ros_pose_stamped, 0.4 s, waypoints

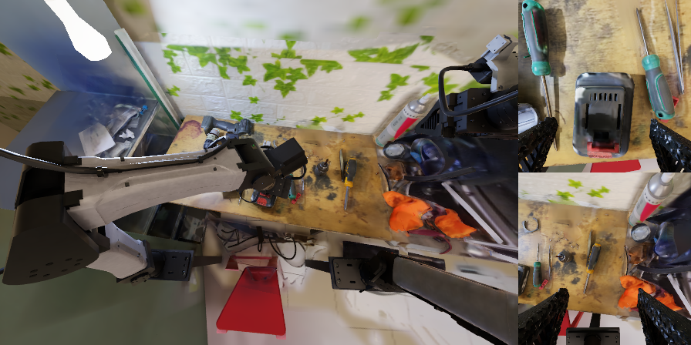R 274 -357 296, 43 0 -90, -3 -100 -1, 71. L 244 -17 76, 33 -8 -94, -26 -97 -1, 93. Camera 34 -15 561, 45 5 -89, 4 -100 -3
right_pose: {position: {x: 0.2742, y: -0.3573, z: 0.2960}, orientation: {x: -0.975, y: 0.015, z: -0.223, w: 0.004}}
right_gripper: {position: 0.0714}
left_pose: {position: {x: 0.2436, y: -0.0174, z: 0.0764}, orientation: {x: 0.977, y: -0.130, z: 0.170, w: 0.019}}
left_gripper: {position: 0.0935}

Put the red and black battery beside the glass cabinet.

right_pose: {position: {x: 0.2745, y: -0.3574, z: 0.2961}, orientation: {x: -0.975, y: 0.015, z: -0.223, w: 0.004}}
right_gripper: {position: 0.0702}
left_pose: {position: {x: 0.2363, y: -0.0141, z: 0.0215}, orientation: {x: 0.978, y: -0.125, z: 0.166, w: 0.018}}
left_gripper: {position: 0.0940}
